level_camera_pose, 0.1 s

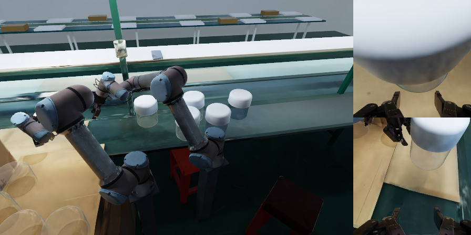R -555 797 1060, -48 87 -12, -36 -7 93, 60. L -835 887 927, -14 88 46, 98 17 -4, 60. Camera 969, 0 61 79, 100 0 0
R361699515452587488464493593060 L291722482486588546598517496060

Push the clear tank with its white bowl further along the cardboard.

R367698515452587488464492593060 L294723482481587545598517508060
